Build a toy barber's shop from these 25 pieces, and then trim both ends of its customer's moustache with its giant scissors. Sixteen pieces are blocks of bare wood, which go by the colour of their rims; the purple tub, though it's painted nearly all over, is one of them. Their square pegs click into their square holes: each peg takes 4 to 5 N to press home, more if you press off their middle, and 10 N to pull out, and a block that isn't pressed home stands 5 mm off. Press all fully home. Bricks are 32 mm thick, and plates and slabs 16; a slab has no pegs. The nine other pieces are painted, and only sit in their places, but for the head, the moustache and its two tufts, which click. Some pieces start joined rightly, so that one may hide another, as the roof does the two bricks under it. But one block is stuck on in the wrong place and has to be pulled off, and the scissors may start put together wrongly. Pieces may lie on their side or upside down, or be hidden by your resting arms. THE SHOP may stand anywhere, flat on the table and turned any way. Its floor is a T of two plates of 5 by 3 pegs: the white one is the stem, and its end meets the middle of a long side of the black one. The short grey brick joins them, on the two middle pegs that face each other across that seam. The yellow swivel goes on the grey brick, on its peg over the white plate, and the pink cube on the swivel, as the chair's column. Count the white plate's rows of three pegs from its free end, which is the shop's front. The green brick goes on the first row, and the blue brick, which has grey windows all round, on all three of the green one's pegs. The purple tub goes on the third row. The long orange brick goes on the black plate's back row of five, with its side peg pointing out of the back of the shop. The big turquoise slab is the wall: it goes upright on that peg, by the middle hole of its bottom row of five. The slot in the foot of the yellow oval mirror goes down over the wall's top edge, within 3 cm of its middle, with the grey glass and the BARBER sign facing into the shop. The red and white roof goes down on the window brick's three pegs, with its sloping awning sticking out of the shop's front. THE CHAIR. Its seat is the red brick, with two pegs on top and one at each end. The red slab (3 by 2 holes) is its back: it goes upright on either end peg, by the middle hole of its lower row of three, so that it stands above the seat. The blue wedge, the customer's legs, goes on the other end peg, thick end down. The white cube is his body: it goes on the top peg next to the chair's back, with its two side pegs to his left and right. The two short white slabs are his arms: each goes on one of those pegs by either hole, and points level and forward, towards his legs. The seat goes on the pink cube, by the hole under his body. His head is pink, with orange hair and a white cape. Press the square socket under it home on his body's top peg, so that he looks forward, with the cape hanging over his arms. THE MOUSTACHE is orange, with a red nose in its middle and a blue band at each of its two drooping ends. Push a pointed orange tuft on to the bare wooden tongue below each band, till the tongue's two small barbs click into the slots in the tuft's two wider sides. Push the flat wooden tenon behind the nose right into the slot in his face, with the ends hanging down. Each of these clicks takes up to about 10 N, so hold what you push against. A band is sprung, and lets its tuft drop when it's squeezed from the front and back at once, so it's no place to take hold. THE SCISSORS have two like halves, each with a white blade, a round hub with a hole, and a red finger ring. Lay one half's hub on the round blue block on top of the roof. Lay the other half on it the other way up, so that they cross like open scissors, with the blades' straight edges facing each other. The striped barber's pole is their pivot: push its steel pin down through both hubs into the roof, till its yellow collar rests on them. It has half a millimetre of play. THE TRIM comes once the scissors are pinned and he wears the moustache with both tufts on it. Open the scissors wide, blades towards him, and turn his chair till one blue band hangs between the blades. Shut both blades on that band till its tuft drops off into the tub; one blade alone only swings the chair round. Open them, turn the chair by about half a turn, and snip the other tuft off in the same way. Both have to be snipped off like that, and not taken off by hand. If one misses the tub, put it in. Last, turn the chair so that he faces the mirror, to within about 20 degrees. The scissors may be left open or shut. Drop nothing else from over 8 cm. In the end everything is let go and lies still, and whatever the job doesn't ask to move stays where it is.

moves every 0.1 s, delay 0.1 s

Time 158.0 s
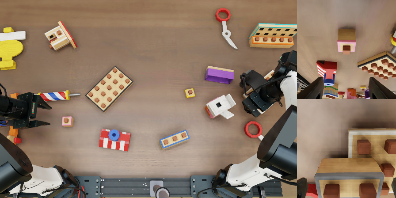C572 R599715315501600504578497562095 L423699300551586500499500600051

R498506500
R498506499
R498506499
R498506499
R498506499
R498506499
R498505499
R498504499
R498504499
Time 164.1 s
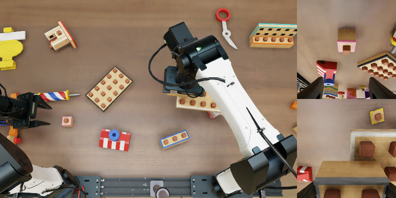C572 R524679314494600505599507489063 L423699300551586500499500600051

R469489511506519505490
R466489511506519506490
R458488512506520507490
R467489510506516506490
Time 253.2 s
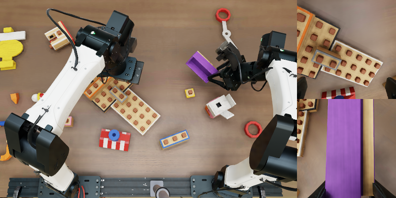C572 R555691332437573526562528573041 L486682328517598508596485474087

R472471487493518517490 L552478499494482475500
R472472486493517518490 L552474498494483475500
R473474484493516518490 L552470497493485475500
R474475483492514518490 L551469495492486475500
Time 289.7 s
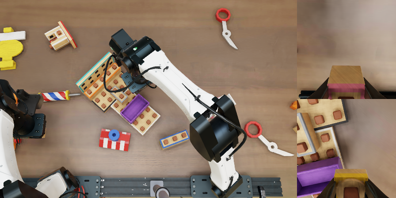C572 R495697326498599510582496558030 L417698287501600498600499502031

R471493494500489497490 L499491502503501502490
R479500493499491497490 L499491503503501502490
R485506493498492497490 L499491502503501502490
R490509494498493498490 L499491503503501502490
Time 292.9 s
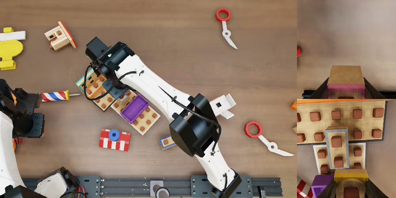C572 R482701322498600507571497571030 L417696288500600501600500501031

R498501500
hold
hold
R499498501
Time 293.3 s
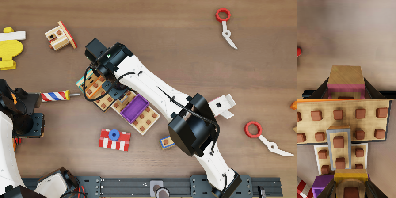C572 R482702322498600506570497571030 L417696288500600501600500501031

R499498501
R499498501
R499498501
R499498501
R499498501
R499498501
R499501500
R498503500
R498505499500499501490
R498507498
R499510497499498500490
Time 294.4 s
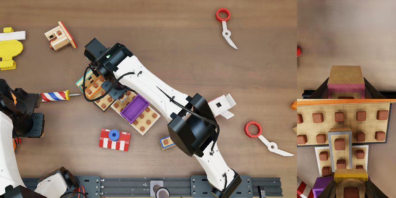C572 R481702322497600507570497572030 L417696288500600501600500501031

R499510496
R499510496
R500511496498499500490
R501510497
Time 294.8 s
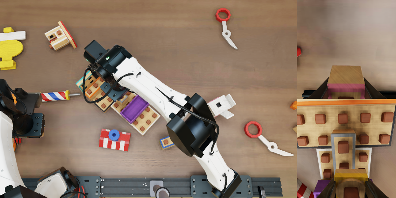C572 R480704322496600507569498573030 L417696288500600501600500501031

R502508498
R502506498
R503505498
R503505498
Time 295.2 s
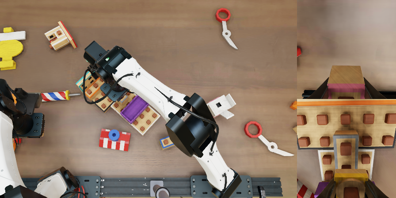C572 R479705321496600506568499573030 L417696288500600501600500501031

R504505498
R504505498
R503505498
R503505498
R504505498
R503505498
R503505498
R503505498
R504506498499500498490
R505507498
R506509497499500497490
R507510496498500497490
R506508497499500497490
R505507498
R504506498
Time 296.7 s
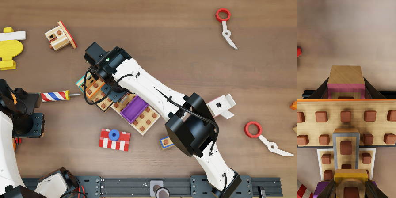C572 R480706321496600505568499573030 L417696288500600501600500501031

R505506498
R505506498
R505506498
R504504499
R504504499
R503503499
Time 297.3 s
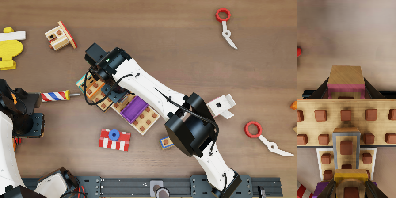C572 R480707321497600505568499573030 L417696288500600501600500501031

R503503499
R503503499
R503503499
R503503499
R503503499
R503503499
R502502500
hold
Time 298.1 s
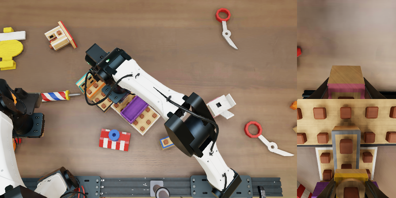C572 R481707320498600504568499573030 L417696288499600501600500501031

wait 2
R499500500500500501490
R497501500
R496502499500499501490
R495502499500498502490
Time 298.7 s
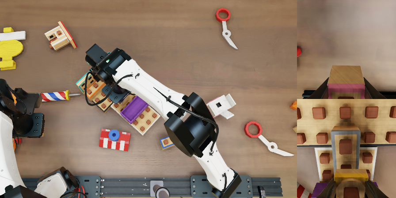C572 R481708320498600504568498573030 L417696288499600501600500501031

R496502499
R497501499
hold
hold
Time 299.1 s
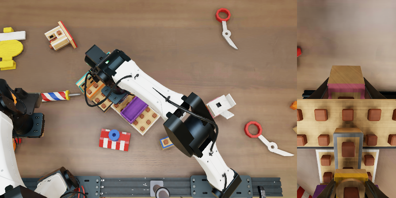C572 R480708320497600505567498574030 L417696288499600501600500501031

hold
hold
R498500499
R498500498
R498500498
R499500498
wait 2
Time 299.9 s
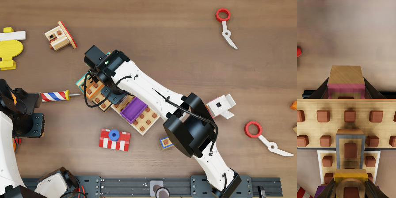C572 R479709320497600505567499575030 L417696288499600501600500501031

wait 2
R501500501
R501500502
R501501502
R502501502
R501503502
R501504502
R501504501
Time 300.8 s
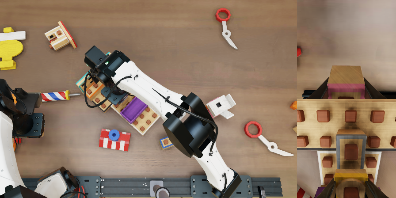C572 R479709320496600505566499575030 L417696288499600501600501501031

R501504501
R501504501
R501504502
R501503501
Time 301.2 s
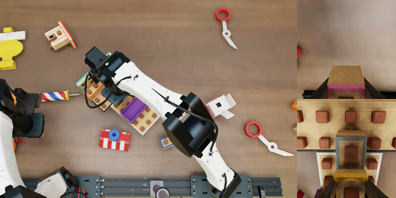C572 R479710320496600505566499575030 L417696288499600501600501501031

R501504501
R501504501
R501504502
R501503502
R501503501
R501504501
R501504501
R501503501
R501503501
R501503502
R502503502
R501503501
R501504501
R501503501
R501503502
R502508499498501499490
R503513498497500498490
R502517500498501499490
R501521504499501499490
R506524501498501496490
R512526498497500492490
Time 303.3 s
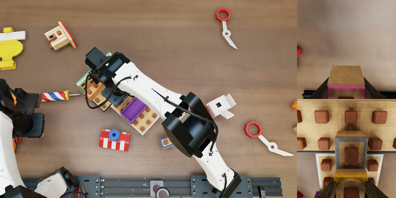C572 R479711320496600505566499575030 L417696288499600501600501501031

R515527494495500491490
R518528490493500490490
R517528486491501491490
R514528484489501493490
R510526486490500495490
R505525487490500497490
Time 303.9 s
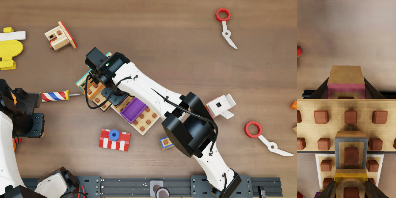C572 R479711320496600505567499575030 L417696288499600501600501501031

R502524492493500498490
R499522496495500499490
R504524494495500496490
R510525492494500494490
R505513497497500497490
R500501501500500500490
hold
R501502501
R501502501
R501502501
R501502501
R501502501
R501502501
R501502501
R500502500
R500502500
R500502500
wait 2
R500501500500500500520
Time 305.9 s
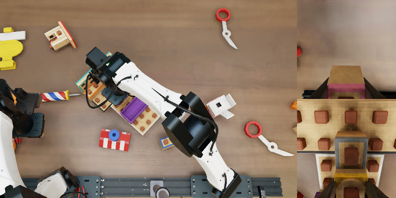C572 R479711320496600505567500575030 L417696288499600501600501501031

R500500500500500500520 L501500499
R500500500500500500515
R500498501
R502482499 L510501504499503499490
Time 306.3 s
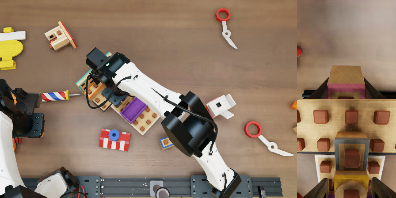C572 R479712320496600504566500575049 L417696288499600501600501501031

R504467497499501500500 L520501509499506498490
R504459496 L524501511498507498490
R514455496501504499500 L530499515499508498490
R527458495502507498500 L534497518499509498490
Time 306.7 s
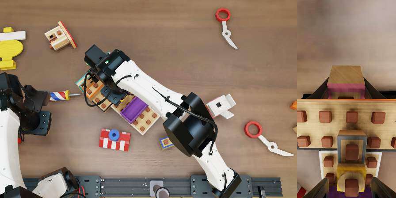C572 R479708320496600504566500575049 L422696290500600500600500492031

R532460495503508497500 L533496517500508498490
R536460498507511500500 L533496519501507497490
R536463501511512503500 L533496521502507497490
R537467502513514505500 L537495526503509497490
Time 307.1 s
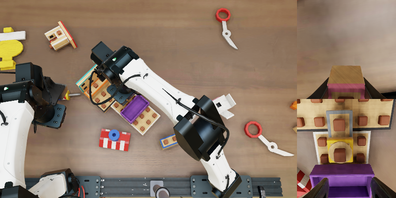C572 R487702317498600504570498572049 L432695296500600500598500479031

R525470508513512506500 L528496521503506497490
R523471511514512507500 L529496521503507497490
R527473510515513508500 L532495520502508497490
R536474507515515507500 L539494523502511497490
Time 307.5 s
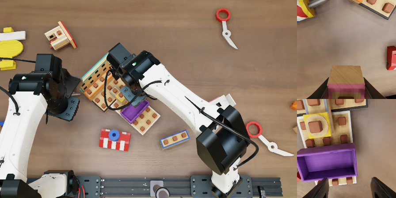C572 R496698317497599510575496566049 L441694302501600502595499470031

R540469507516516508500 L542494521500512497490
R539467509517517508500 L541494516498512498490
R539471506516516507500 L539495512497511498490
R540473505515516506500 L538495511497512498490
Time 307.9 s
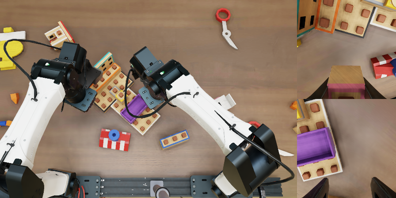C572 R511694315494598521584494554049 L455691310503600503589499454031

R541474504515516506500 L538495512497512498490
R540475504514516506500 L537495514498512498490
R541474503515515506500 L536496513498512498490
R541475503514515506500 L534497512498512498490
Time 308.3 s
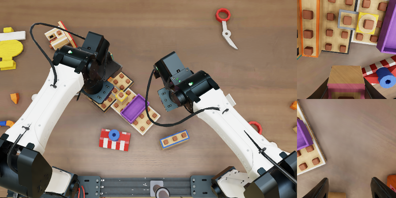C572 R524690314494595530591493541049 L467690315504600503582498442031

R540476503514514505500 L531498510498511498490
R541476502514514505500 L525505508498509499490
R541476500514514506500 L520511505498507500490
R537477500513512506500 L515514504498505501490
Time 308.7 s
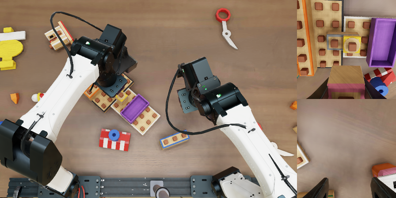C572 R535687313494592538596494529049 L475689319505600503576498435031

R536477500513511505500 L512516504500504501490
R532479501512510504500 L509516505501502501490
R529481501511509504500 L506515504
R524481501511507503500 L503514501
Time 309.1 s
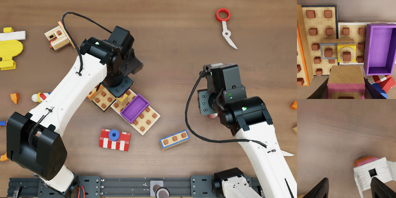C572 R550683312498588547599495513049 L479692321505600502573498432031

R519482502510505503500 L501513499
R516482502510504503500 L501510498
R513483502509504502500 L500509498
R509485502509503502500 L500508497
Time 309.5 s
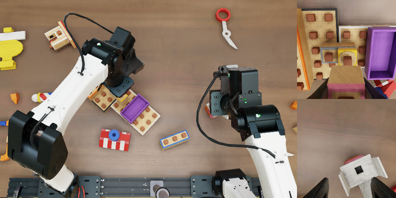C572 R557681311500586551600497506049 L480694321505600503573498432031

R507485503508502502500 L500508497
R508485503508503502500 L500508497
R509485503508503501500 L500508497
R508484503509503501500 L500508497
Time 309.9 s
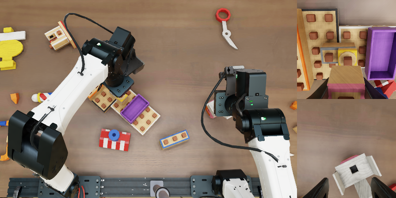C572 R560681311500585553600498503049 L480694321505600503573498432031

R508484503508503501500 L500508497
R506485503508502501500 L500507497
R503486503507501501500 L500505497
R501486503507501501500 L500502499
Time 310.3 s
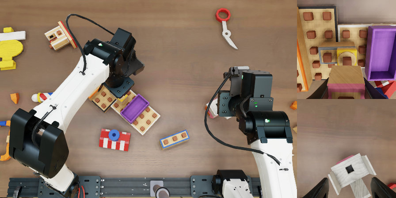C572 R562680310501584554600499501049 L480696321504600501573498431031

R501487504507501500500
R501487504507501500500
R501487503507501500500
R501487503507501500500
R501487503507501500500
R501486504507501500500
R501486504507501500500
R501486504506501500500
R501486504507501500500
R501486504507502500500
R501487504506502500500 L500502499
R501487504506502500500 L501504499
R502486504507502500500 L501505499500499501490
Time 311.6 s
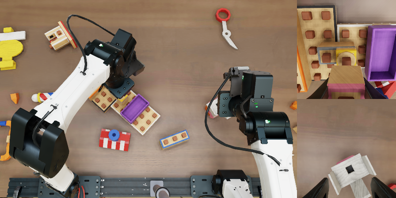C572 R562680310500584554600499502049 L480696321504600501573498431031

R502486504507502500500 L501505500
R502486504507502500500 L501506501501499502490
R502486504506502500500 L501507501
R502486504507502500500 L501507501
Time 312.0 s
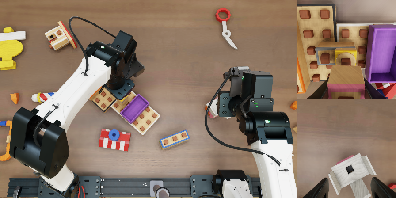C572 R562680310500584554600499502049 L480698320503600501573498432031

R502488504506502500500 L501507501501500502490
R502488504506502500500 L501505501
R502489503505502500500 L501503501
R502490503505502500500
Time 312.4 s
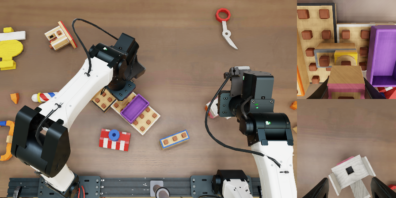C572 R562679311500583556600499502049 L480700320501600501573500432031

R501490503505502500500
R501490503505502500500
R502490503504502500500
R502490502504502501500
R502490502504502501500
R501490502504501500500
R501490502504502500500
R501490502504502500500
R501490502504502500500
R502491502504502500500
R502490502504502501500 L500501500
R502490502504502501500 L500503500
R502490502504502500500 L500504500
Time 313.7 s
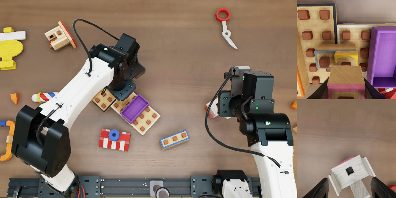C572 R562679311500583556600499502049 L480700320501600502573501432031

R501490502504501500500 L500505500
R501490503504502500500 L500503500
R501490502504502500500
R501491502504502500500
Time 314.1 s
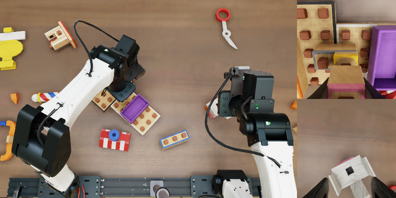C572 R562679311500583556600499502049 L480702320501600501573501432031

R502490502504502500500
R502490502504502501500
R502490502504502501500
R502490502504502500500
R501490502504501500500
R501490502504502500500
R501490502504502500500
R501490502504502500500
R502490502504502501500
R502490502504502501500
R502491503504502500500
R501491503504501500500
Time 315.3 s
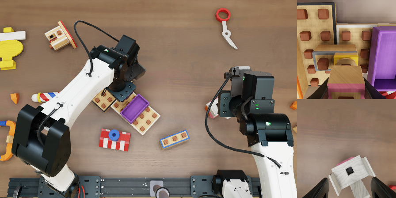C572 R562679311500583556600499502049 L480702320501600502573501432031

R501492503504501500500
R501492503504501501500
R501492503504501500500
R501492503503501500500
R501492502503501500500
R501492502503501500500
R501492502503501500500
R501492502503501500500
R501492502503501500500
R501493502503501500500
R501493503503501500500
R501494503
R501495503
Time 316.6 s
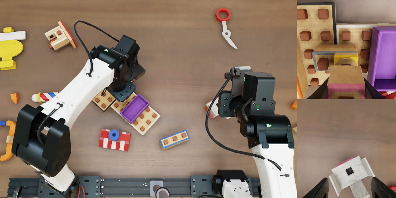C572 R562678311500582557600499502049 L480702320501600502573501432031

R500495503
R500495503
R500495503
R501495503
R501495503
R500495503
R500496502
R500496502
R501496502
R501496502
R501497502
R500497502
R500497502 L500501501
R500497502 L500502501
R501497502 L500502501500499500490
R501497502 L501503501
R501497502 L501505501
R500497502 L500506501
R500497502 L500507501
R500498501 L500507500
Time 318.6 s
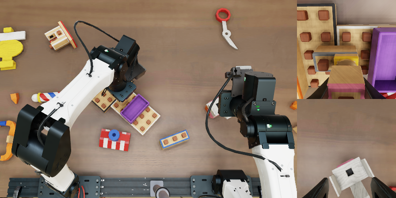C572 R562677311500581558600499501049 L480702320501600502573501432031

R501499501 L501507501
L500508500
L500507500
L500507500
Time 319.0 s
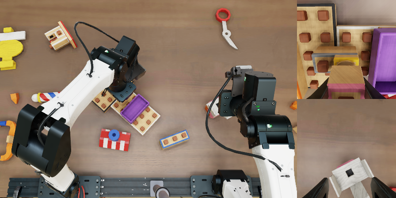C572 R562677311500581559600499501049 L480703320501600502573501432031

L500506500
L500505500
L500505500
L500505500
L500505500
L500505500
L500505500
L500504500
L500504500
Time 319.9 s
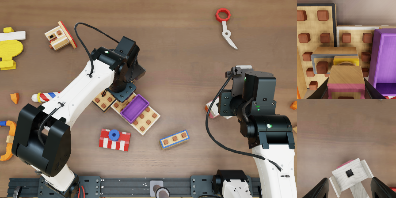C572 R562677311500581559600499501049 L480703320501600502573501432031

L500503500
L500503500
L500503500
L500503500
L500503500
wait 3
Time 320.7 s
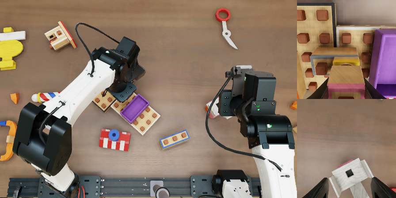C572 R562677311500581559600499501049 L480704320501600502574501432031

hold
L499504498499500501490
L498507497498500501490
L496510499499500503490
L493512502500500504490
L497512501500500502490
L500513501499500500490
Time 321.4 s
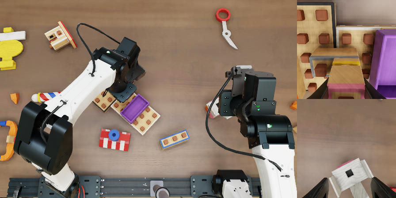C572 R562677311500581559600499501049 L480705320500600502574501432031

L501514497497500499490
L502515492495500499490
L499516488493500500490
L495517483491500502490
L491517483490500504490
L488518482490500506490
L487517487493500507490
L486516491495500508490
L491516491495500505490
L495516492495500503490
L498508496498500501490
L500500501501500499490
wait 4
R500499500500500500518 L499500500500500500529
R500499500500500500518 L500500500500499500529
R500500500500500500510 L499500500500499500521
L499498500
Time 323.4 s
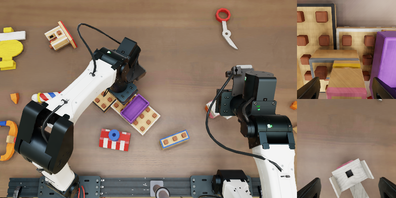C572 R562677311500581559600499501066 L480706321500600502574501432058

R498500496498504501500 L498481498
R496498493496508501500 L497467496
R495498490495509502500 L497458495500500500500
R491505486491512504500 L496450489501504499500
